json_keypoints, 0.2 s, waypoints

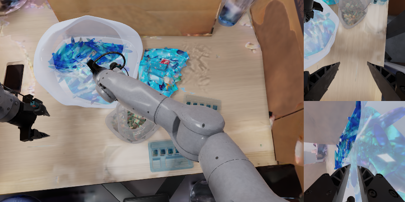R 596 148 76, 64 37 -67, -47 -50 -73, 14. L 349 293 163, 2 -23 -97, -100 -9 1, 70. Camera 94 -31 848, 41 -4 -91, -10 -99 0
{"right": {"points": [518.4, 103.9, 156.2, 603.8, 156.5, 88.1, 587.5, 139.2, 63.1]}, "left": {"points": [347.0, 321.1, 279.4, 304.3, 289.1, 162.9, 393.6, 297.3, 162.4]}}

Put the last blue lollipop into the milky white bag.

{"right": {"points": [518.1, 106.1, 152.1, 602.5, 158.1, 82.9, 588.8, 143.1, 61.3]}, "left": {"points": [346.9, 321.1, 279.4, 304.0, 288.9, 162.9, 394.1, 297.1, 162.6]}}
